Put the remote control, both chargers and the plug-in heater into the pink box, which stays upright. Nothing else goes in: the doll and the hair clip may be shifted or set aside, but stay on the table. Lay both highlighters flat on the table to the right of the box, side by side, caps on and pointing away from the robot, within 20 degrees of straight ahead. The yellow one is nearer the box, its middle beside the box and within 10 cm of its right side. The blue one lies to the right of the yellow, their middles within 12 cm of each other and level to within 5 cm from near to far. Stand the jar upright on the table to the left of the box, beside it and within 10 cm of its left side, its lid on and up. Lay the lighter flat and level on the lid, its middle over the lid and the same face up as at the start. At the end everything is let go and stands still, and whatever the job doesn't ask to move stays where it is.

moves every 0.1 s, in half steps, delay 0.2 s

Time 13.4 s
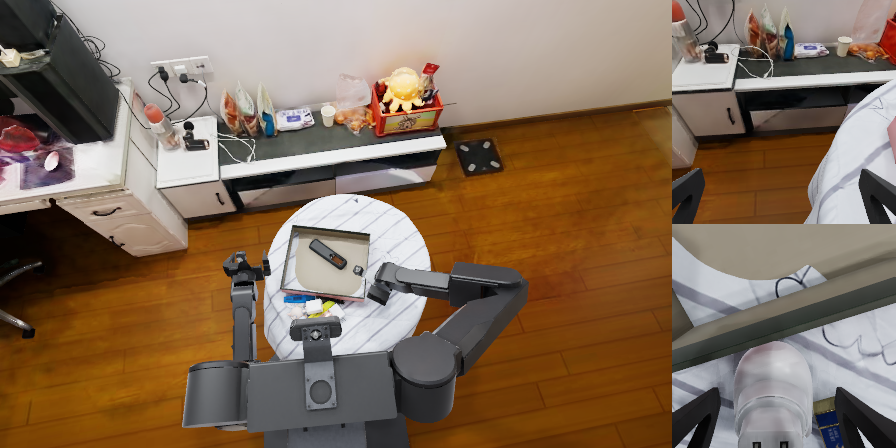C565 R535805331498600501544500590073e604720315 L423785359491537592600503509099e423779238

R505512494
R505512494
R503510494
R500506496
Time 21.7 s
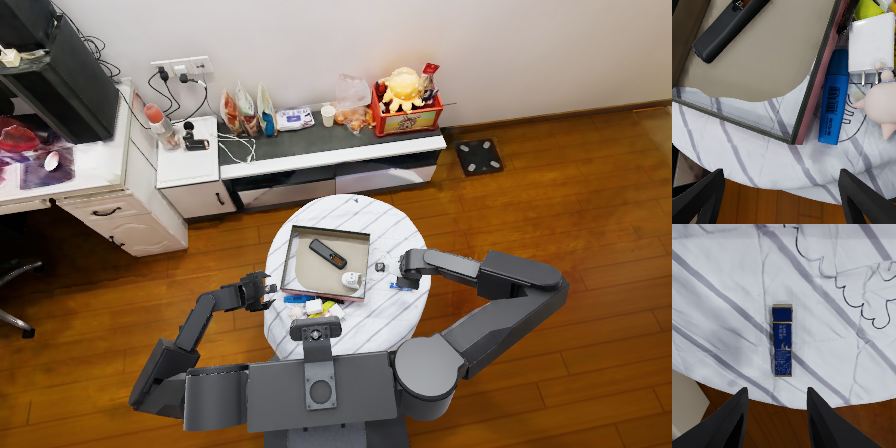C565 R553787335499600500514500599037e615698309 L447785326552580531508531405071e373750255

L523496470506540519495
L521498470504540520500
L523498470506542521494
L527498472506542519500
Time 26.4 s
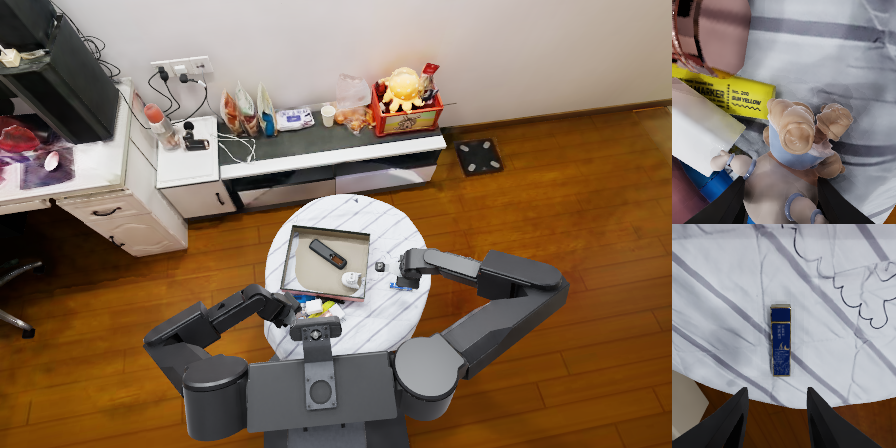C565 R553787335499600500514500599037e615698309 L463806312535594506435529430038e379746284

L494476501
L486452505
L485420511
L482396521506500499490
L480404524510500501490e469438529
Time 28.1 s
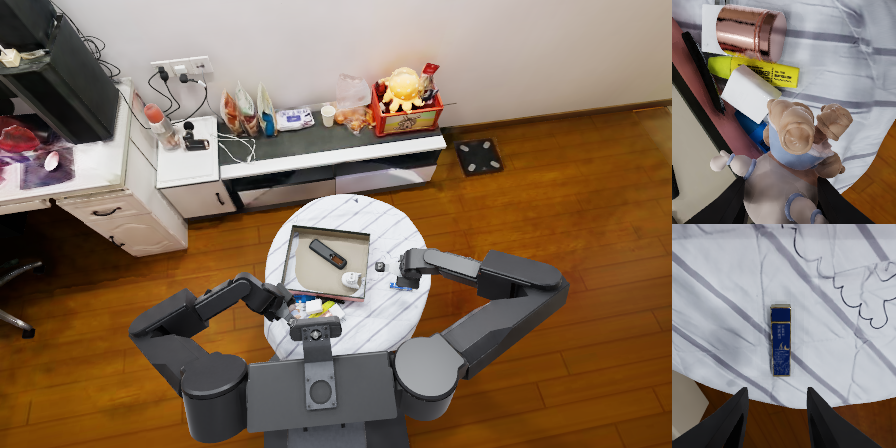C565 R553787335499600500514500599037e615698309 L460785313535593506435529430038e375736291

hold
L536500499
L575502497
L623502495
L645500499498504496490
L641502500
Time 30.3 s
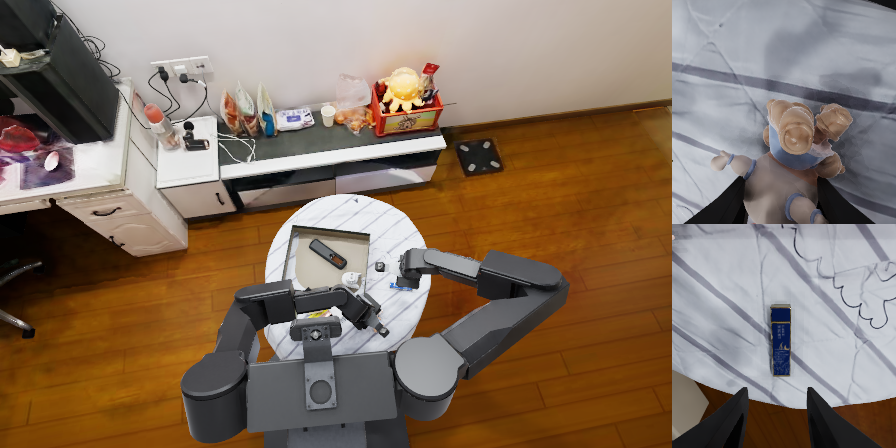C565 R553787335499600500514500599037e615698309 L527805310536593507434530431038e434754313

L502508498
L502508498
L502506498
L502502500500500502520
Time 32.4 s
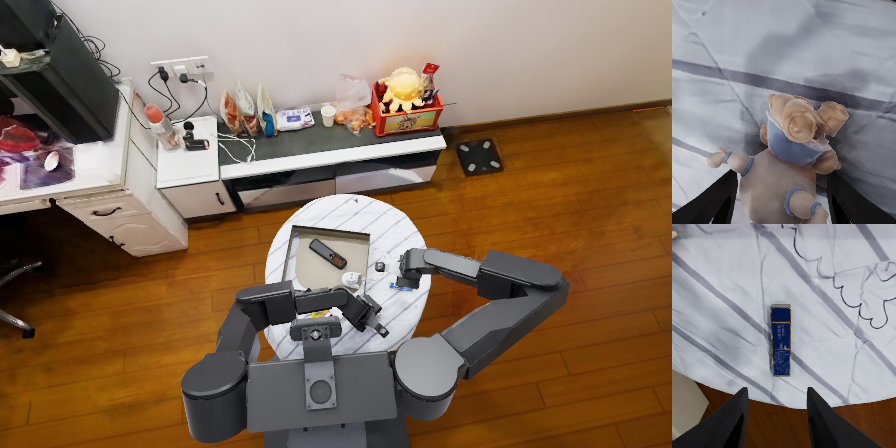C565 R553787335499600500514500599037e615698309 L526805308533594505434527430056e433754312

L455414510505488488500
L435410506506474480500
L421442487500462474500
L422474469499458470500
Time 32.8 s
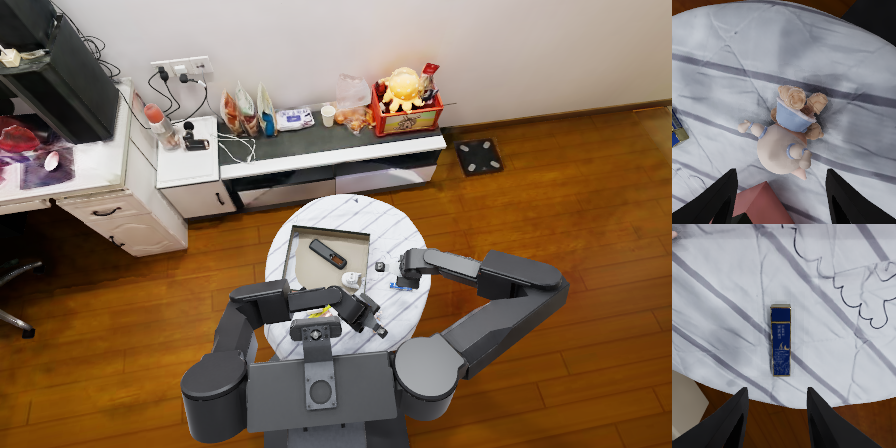C565 R553787335499600500514500599037e615698309 L520790309538592510442532425056e426755309

L421494459495456469500e385540388
L421490467497456468500e388526382
L418486477501454470500
L420488469498454472500
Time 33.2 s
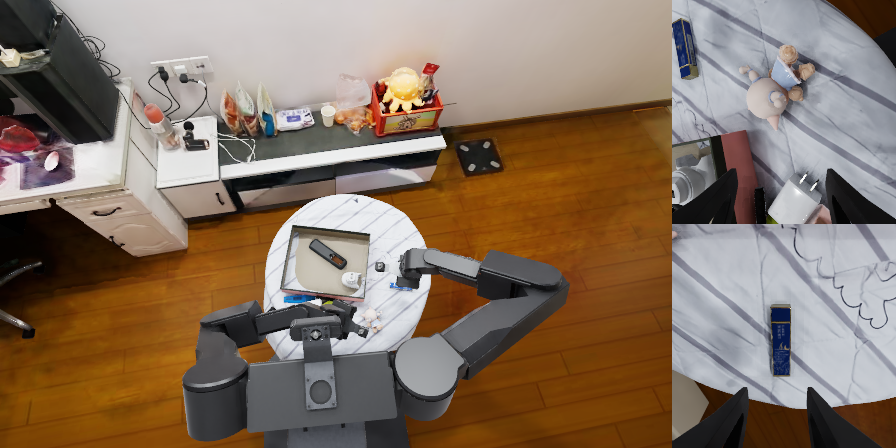C565 R553787335499600500514500599037e615698309 L506788304551583523477539411056e405761290

L421490465498456472505
L420488471498454472505
L416492473498454474505
L418492473498454474500
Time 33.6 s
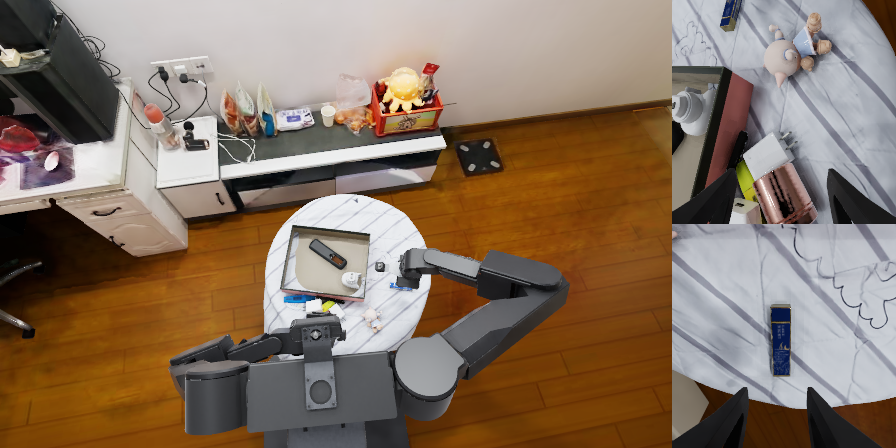C565 R553787335499600500514500599037e615698309 L493787299557571541517538409060e389762265

L424494475498460478500
L432494478498464482500
L457492492501480490500
L482492498
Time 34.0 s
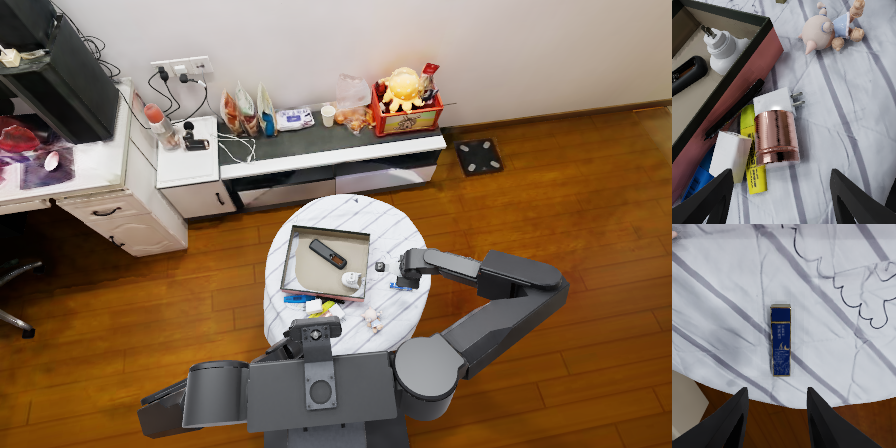C565 R553787335499600500514500599037e615698309 L479787294554562556550530419062e380758245

L491488509
L491488511
L491488511
L491488511
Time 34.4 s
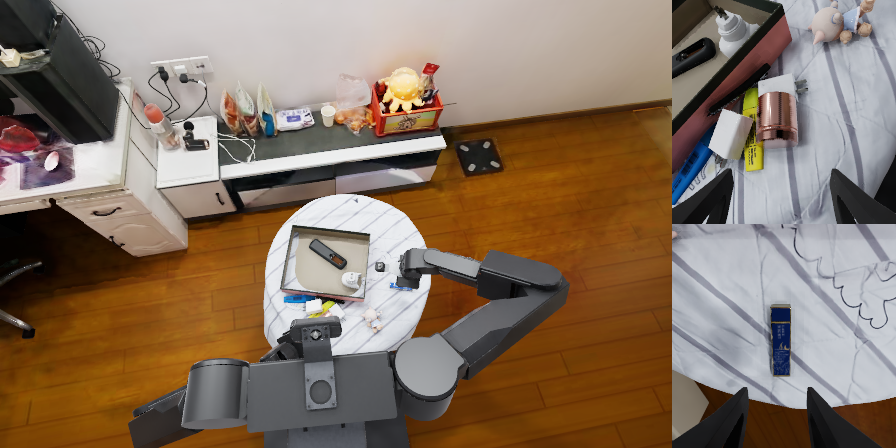C565 R553787335499600500514500599037e615698309 L478788292554562557552528419062e378756240

L493490509
L495494508
L497496508
L498498504
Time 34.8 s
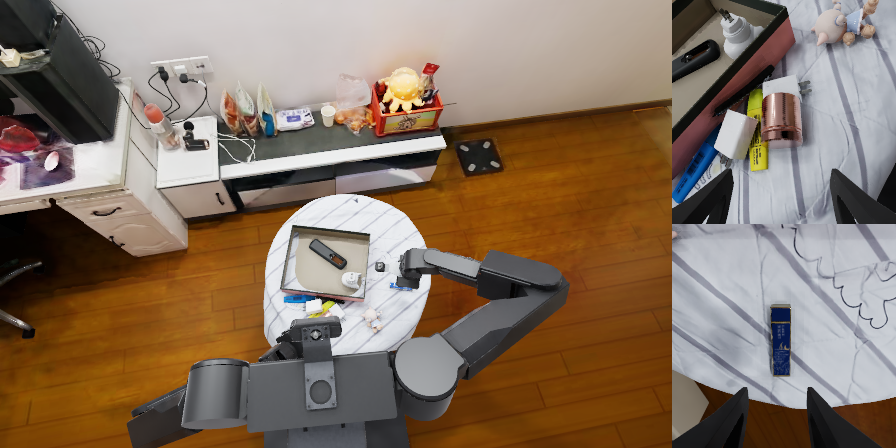C565 R553787335499600500514500599037e615698309 L477786293554562558552529420062e378755240

hold
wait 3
L498512498
L496526496500498500500
L493538493
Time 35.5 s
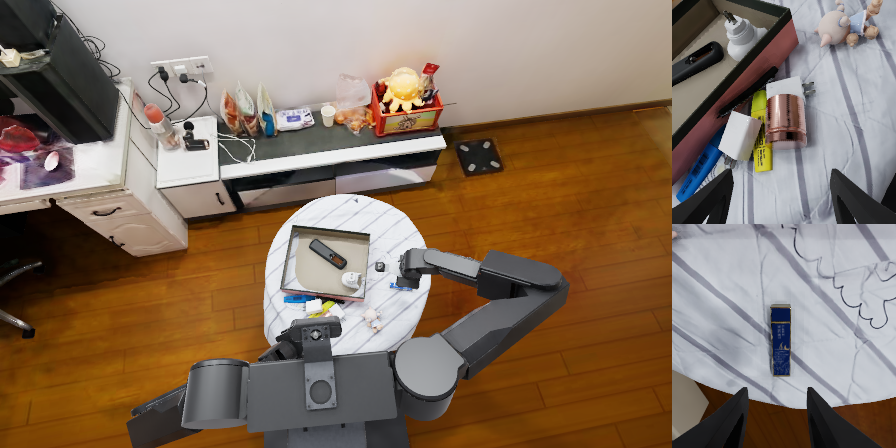C565 R553787335499600500514500599037e615698309 L477786293554560558552530420062e378755240

L491548487495498506500
L493536485494498503500
L497526484494498501500
L505524494
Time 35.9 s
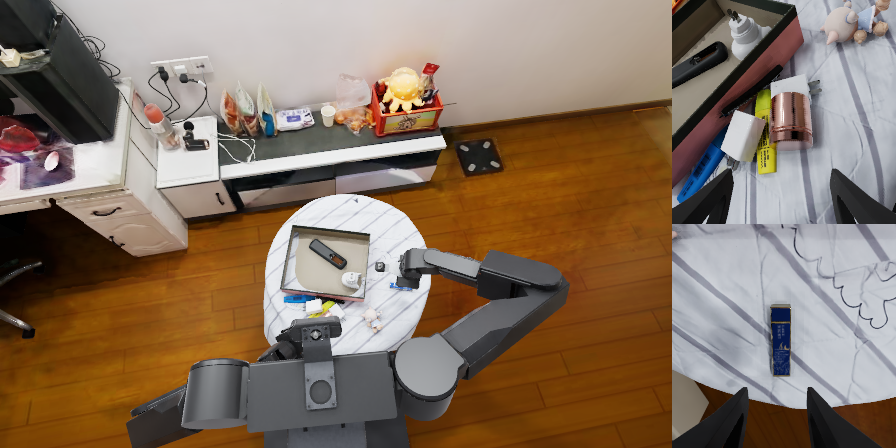C565 R553787335499600500514500599037e615698309 L476789294553559560553532422062e378755240

L512530499494500501500
L518532506
L523528512
L525526516
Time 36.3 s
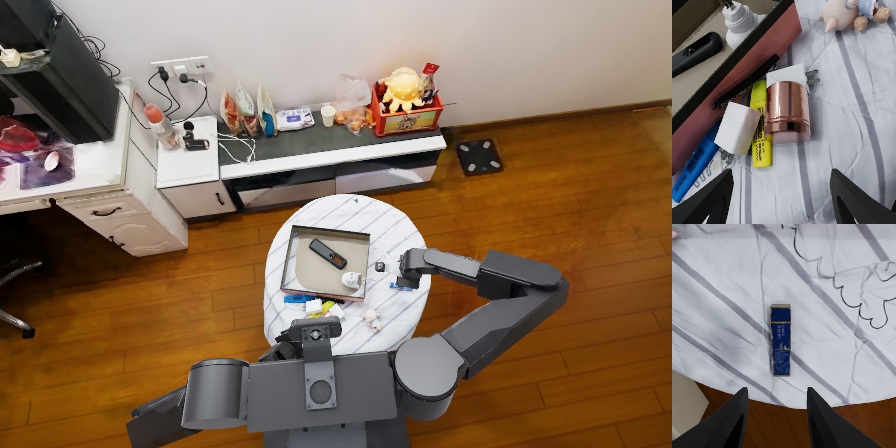C565 R553787335499600500514500599037e615698309 L476792294552561560553532421062e378756240

L523528514
L523528514
L523528514
L523528514
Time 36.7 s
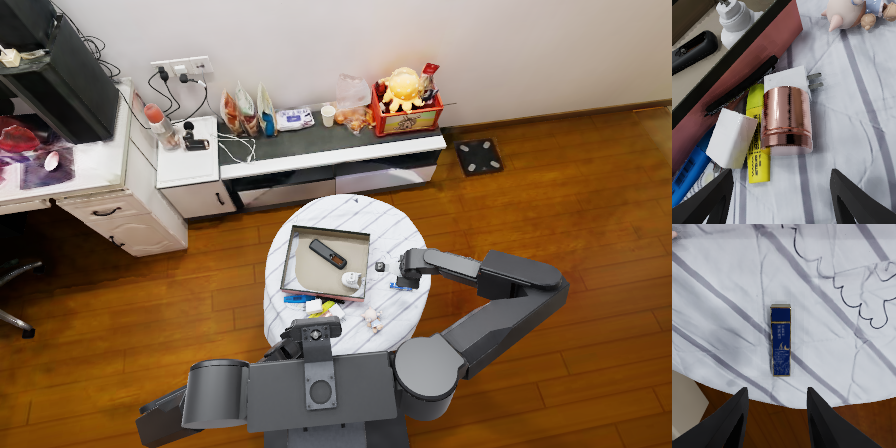C565 R553787335499600500514500599037e615698309 L479796298552561560553532421062e382759242

L525528514
L525528514
L525526514
L523528512
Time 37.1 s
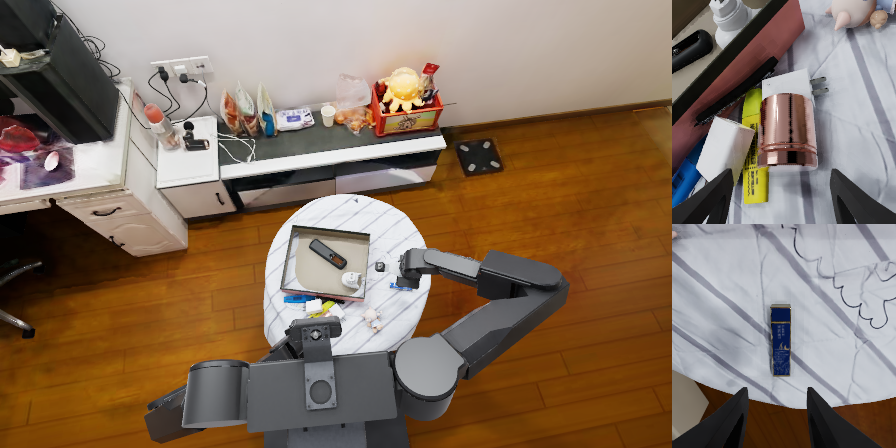C565 R553787335499600500514500599037e615698309 L482799301552560560553532422062e385762244

L525526512
L525528512
L525526514
L519520508
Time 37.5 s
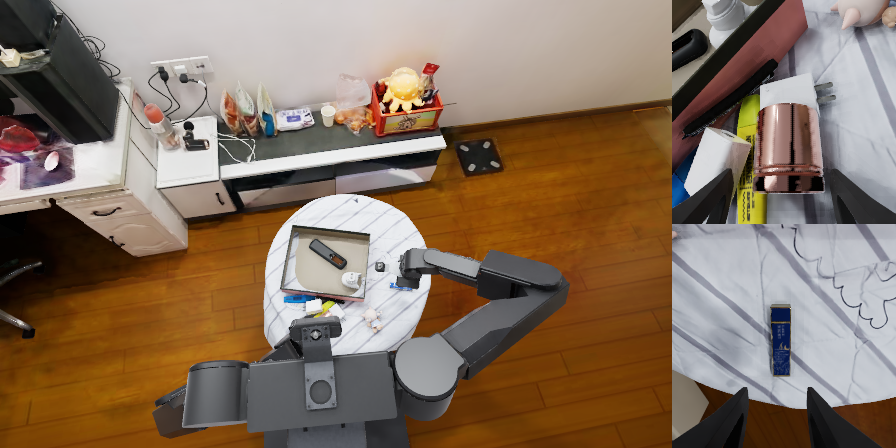C565 R553787335499600500514500599037e615698309 L485802304552561560553532422062e388764246

L512514501
L510510495
L510510495
L510510495
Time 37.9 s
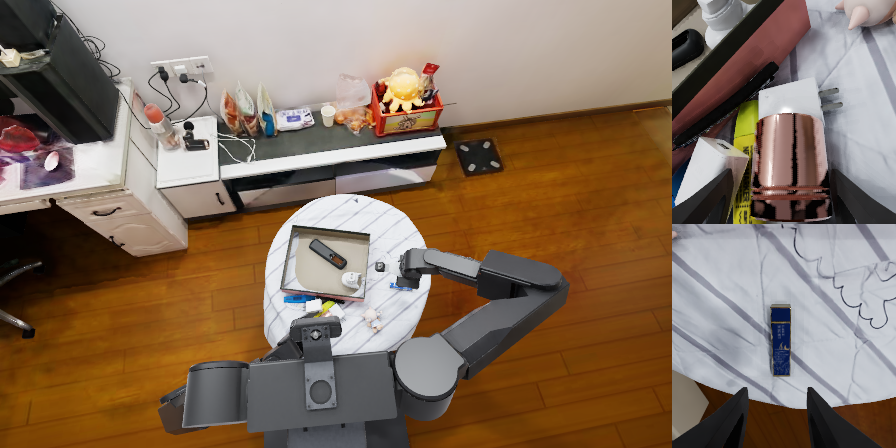C565 R553787335499600500514500599037e615698309 L486804306552561560553532422062e390765247

L510510495
L508506495
L506504497
L504502496
L502502498
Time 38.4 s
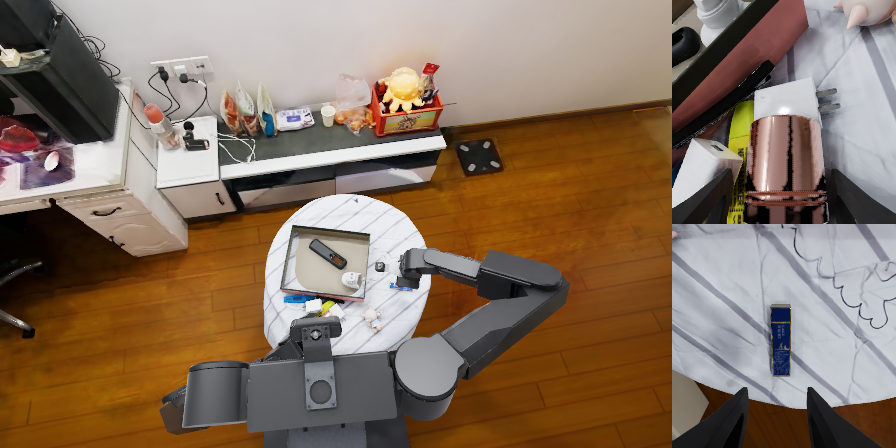C565 R553787335499600500514500599037e615698309 L487805306552561560553531421062e390766247

hold
hold
hold
L500500498500500500460
L500500498500500500460
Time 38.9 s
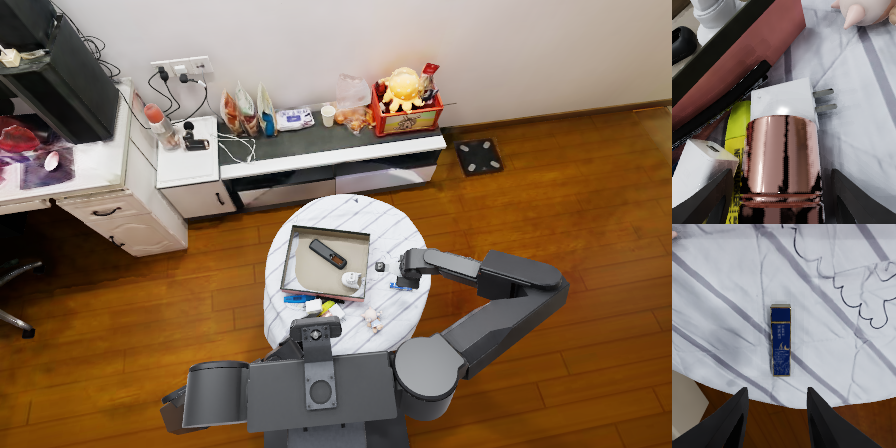C565 R553787335499600500514500599037e615698309 L487805306552561559553531421062e391766247

L500500500500500500460
L500500500500500500460
L500500500500500500460
L500500500500500500460
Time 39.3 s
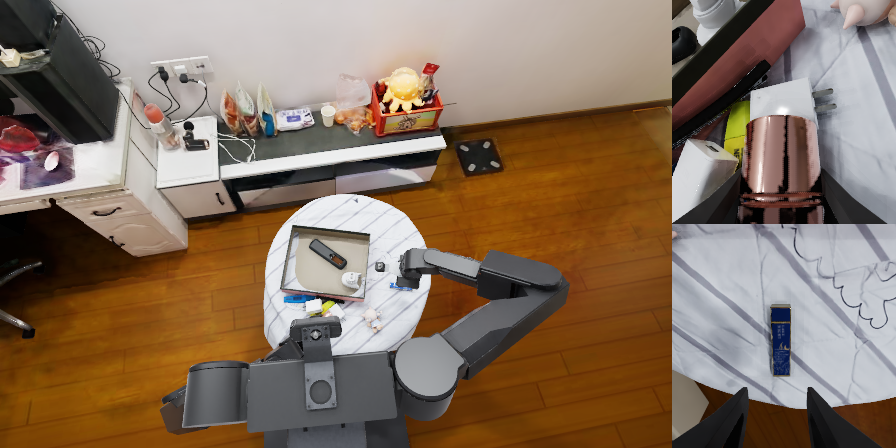C565 R553787335499600500514500599037e615698309 L487805305552561559553531421046e391766247

L494476495
L487452489
L485416489
L483394490
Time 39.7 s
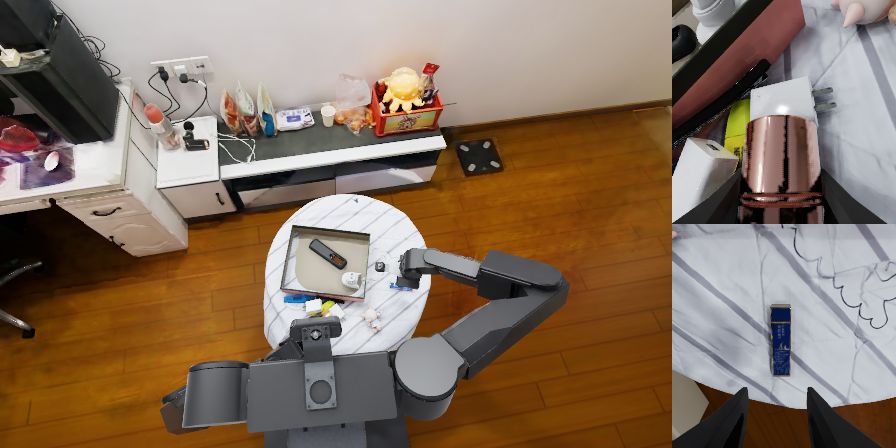C565 R553787335499600500514500599037e615698309 L487802305552562559553530421046e390765247

L486400495
L492408501504500496490
L491444507
L491466511508500497490
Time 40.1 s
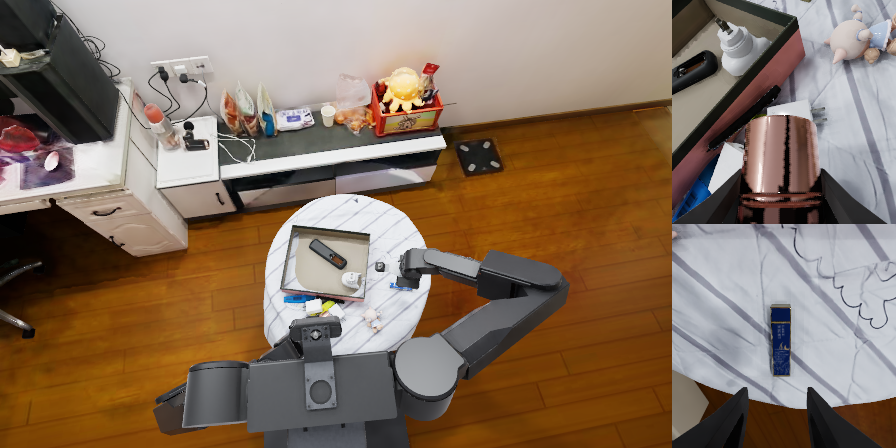C565 R553787335499600500514500599037e615698309 L485788301552564557553529420046e387764247

L489488509
L487492507
L487492507
L487492507
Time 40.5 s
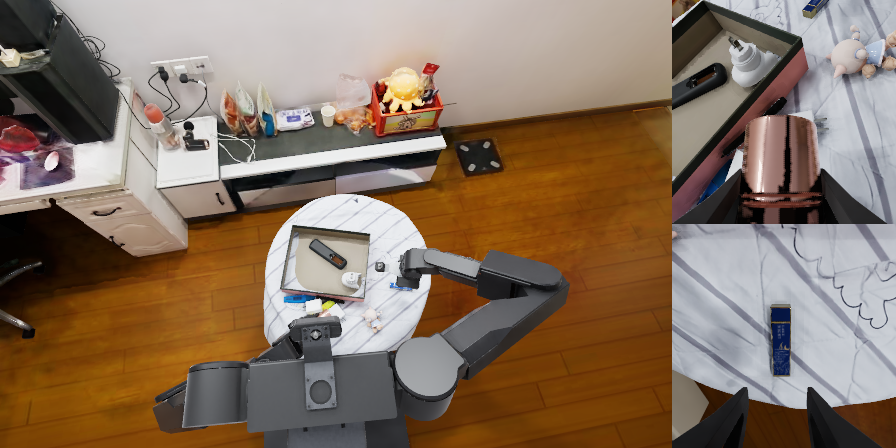C565 R553787335499600500514500599037e615698309 L486785302553562558553529420046e387763248

L492492505
L498494504
L500496502
hold
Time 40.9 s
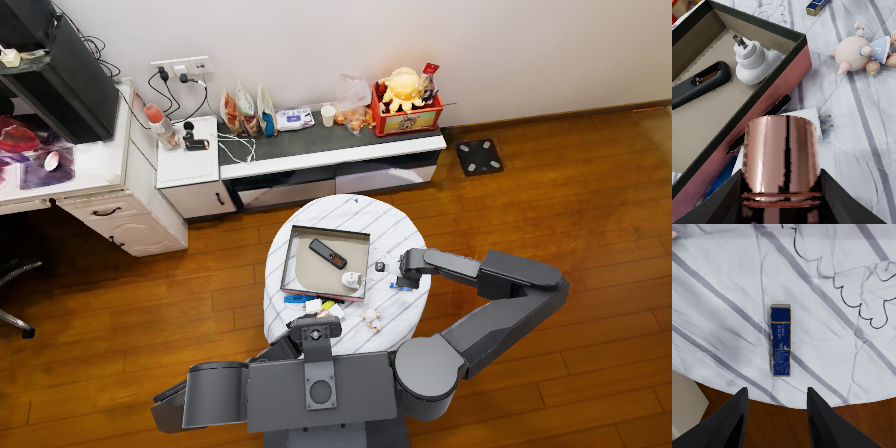C565 R553787335499600500514500599037e615698309 L485784303553561559553530421046e386763249

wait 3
L489498513501516510490
L480496524502532520490
L466488545508536527490
L470490540506538525490
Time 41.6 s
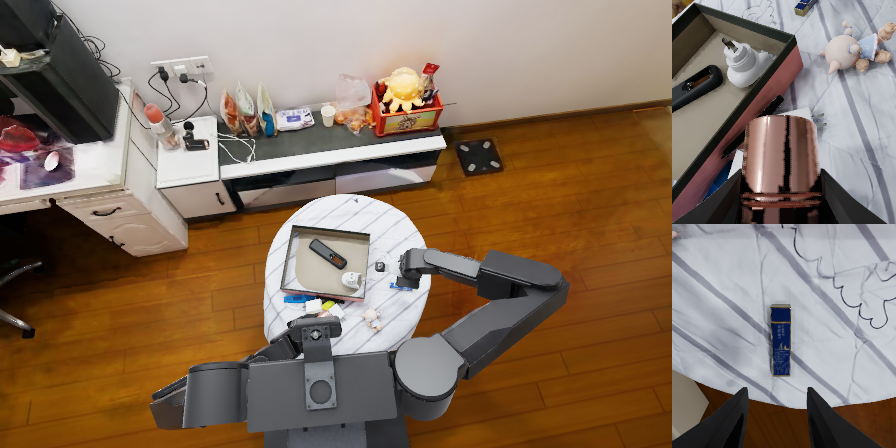C565 R553787335499600500514500599037e615698309 L483784304555565553541534415046e383759254

L475494534508538523490
L469502535508538527490
L469510533506536529490
L468508539506534527490
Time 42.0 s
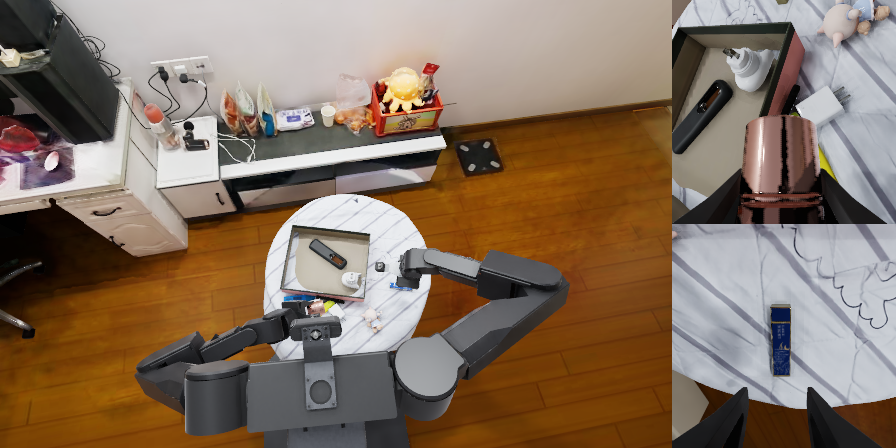C565 R553787335499600500514500599037e615698309 L478781311557572540509543410046e375749271

L469508537506536525490
L466510539508536527490
L464510541508534527490
L466508539508534525490
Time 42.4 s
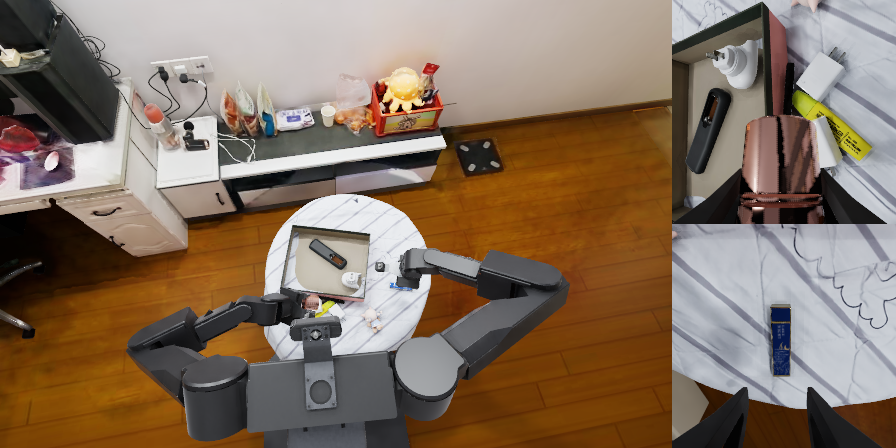C565 R553787335499600500514500599037e615698309 L473780318554579529475548416046e373738284

L466508541510534523490
L468508543512534523490
L468508541512534523490
L473506538512536521490
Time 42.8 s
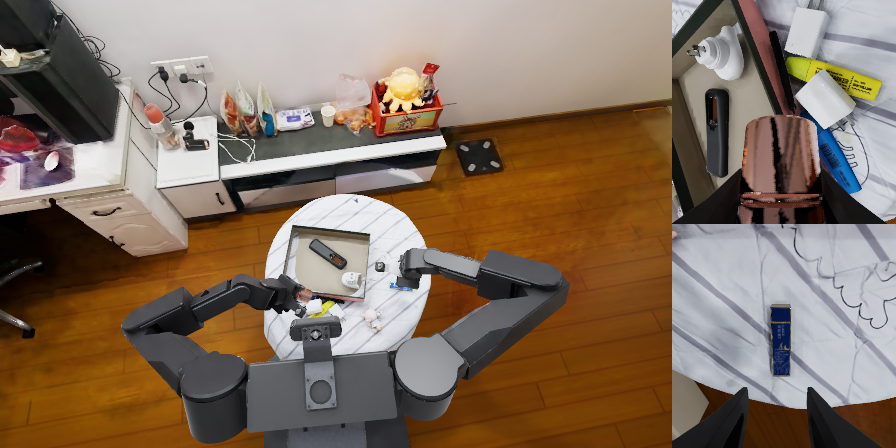C565 R553787335499600500514500599037e615698309 L466779324548585522446548431046e372729293

L475504536512536519490e509472533
L479504534514536519490e509466533
L485504531515536517490
L483504531515538517490
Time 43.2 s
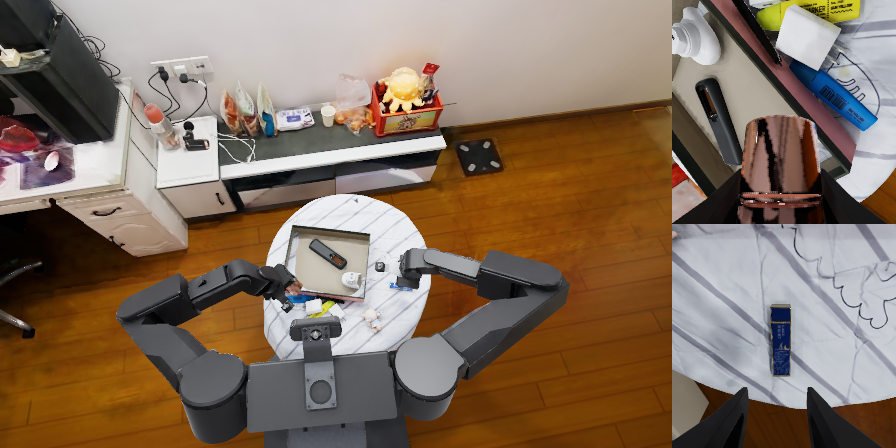C565 R553787335499600500514500599037e615698309 L459779333541589522424546454046e372720299

L479504528515540515490
L471508528515538517490
L463510527517536518490
L457512530517534518490
